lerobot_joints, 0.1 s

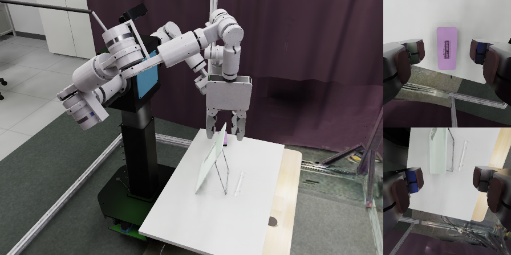R joints 34 83 -12 -40 -51 -107 115, 544 -248 360, -5 19 -98, 98 20 -1, 101. L joints -132 -95 140 -111 -42 131 -4, 436 173 75, 2 -7 -100, -96 -27 0, 100. Camera 787 -1302 1131, -28 78 -56, 94 34 0
{"right_j1.pos": 34.2, "right_j2.pos": 83.3, "right_j3.pos": -12.2, "right_j4.pos": -40.4, "right_j5.pos": -50.5, "right_j6.pos": -106.5, "right_j7.pos": 115.3, "right_grip.pos": 100, "left_j1.pos": -132.3, "left_j2.pos": -95.4, "left_j3.pos": 140.4, "left_j4.pos": -110.6, "left_j5.pos": -42.3, "left_j6.pos": 130.8, "left_j7.pos": -4.0, "left_grip.pos": 98}

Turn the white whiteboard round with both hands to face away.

{"right_j1.pos": 31.2, "right_j2.pos": 88.8, "right_j3.pos": -9.1, "right_j4.pos": -39.0, "right_j5.pos": -53.6, "right_j6.pos": -105.5, "right_j7.pos": 121.3, "right_grip.pos": 100, "left_j1.pos": -132.3, "left_j2.pos": -95.4, "left_j3.pos": 140.4, "left_j4.pos": -110.6, "left_j5.pos": -42.3, "left_j6.pos": 130.8, "left_j7.pos": -4.0, "left_grip.pos": 99}
